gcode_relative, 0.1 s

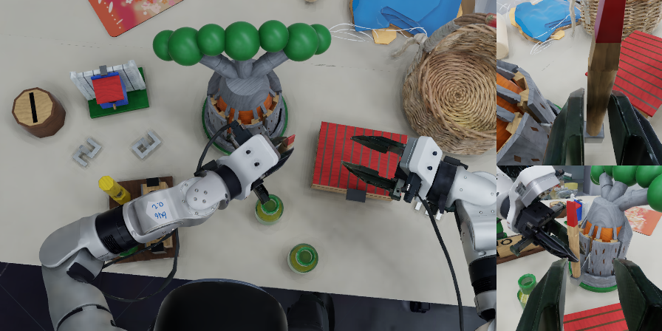R 303 -143 190, 32 94 -14, 95 -32 0, 32. L 324 -54 129, 62 -70 -36, -77 -63 -11, 14. Camera 96 -14 917, 24 2 -97, 7 -100 0

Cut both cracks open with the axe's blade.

T1 G91 G1 X0.0 Y0.0 Z0.0 A0.0 B0.0 C0.0 S33.0
T2 G91 G1 X0.2 Y-0.3 Z-1.5 A0.0 B0.0 C0.0 S0.3
